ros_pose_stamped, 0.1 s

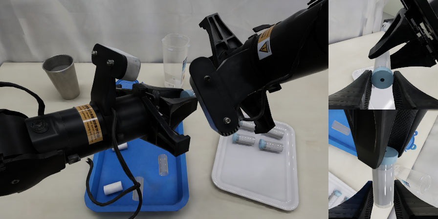R 287 -85 271, 51 35 -79, 63 47 62, 22. L 256 -42 272, 56 -80 -22, -77 -60 21, 24. Camera 19 -16 506, 68 0 -73, 1 -100 1
right_pose: {position: {x: 0.2866, y: -0.0847, z: 0.2712}, orientation: {x: 0.430, y: 0.842, z: 0.288, w: 0.155}}
right_gripper: {position: 0.0217}
left_pose: {position: {x: 0.2561, y: -0.0418, z: 0.2718}, orientation: {x: 0.730, y: -0.283, z: 0.519, w: 0.344}}
left_gripper: {position: 0.0241}

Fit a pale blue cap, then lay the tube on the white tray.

right_pose: {position: {x: 0.2860, y: -0.0841, z: 0.2697}, orientation: {x: 0.428, y: 0.843, z: 0.287, w: 0.155}}
right_gripper: {position: 0.0000}
left_pose: {position: {x: 0.2589, y: -0.0437, z: 0.2702}, orientation: {x: 0.666, y: -0.281, z: 0.590, w: 0.360}}
left_gripper: {position: 0.0000}
